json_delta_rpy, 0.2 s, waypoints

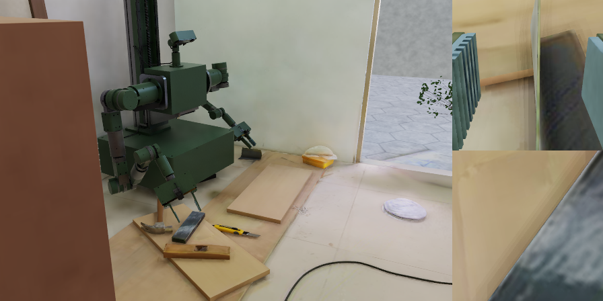R 396 -415 115, 58 -3 -81, -53 -77 -35, 86. L 144 491 91, 79 2 -62, -5 -99 -9, 38. Camera 1295 -1476 885, -53 78 -34, 83 56 0

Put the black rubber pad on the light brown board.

{"right": {"position": {"x": -1.2, "y": -2.7, "z": -0.9}, "rotation": {"roll": 0.1, "pitch": 0.1, "yaw": -0.1}}, "left": {"position": {"x": -3.4, "y": 0.2, "z": -14.6}, "rotation": {"roll": 0.0, "pitch": 0.0, "yaw": 0.2}, "grip": 0.45}}
